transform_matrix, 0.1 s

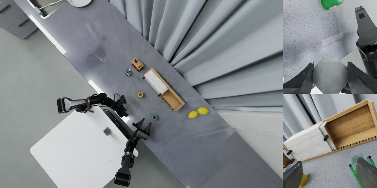R 325 -154 119, 97 23 -3, 20 -89 -41, 63. L 251 0 138, 17 -75 -64, -18 -66 73, 43. Camera 358 -55 1299, 6 7 -100, 75 -66 0
right matrix: 0.121 0.202 0.972 0.325 -0.395 -0.888 0.234 -0.154 0.911 -0.413 -0.028 0.119; gripper: 0.063
left matrix: 0.969 -0.177 0.171 0.251 0.011 -0.664 -0.748 0.000 0.246 0.727 -0.641 0.138; gripper: 0.043

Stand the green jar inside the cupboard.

right matrix: 0.131 0.099 0.987 0.335 -0.248 -0.960 0.129 -0.159 0.960 -0.261 -0.101 0.100; gripper: 0.069
left matrix: 0.898 -0.349 0.269 0.267 -0.076 -0.724 -0.686 0.020 0.434 0.596 -0.676 0.131; gripper: 0.000
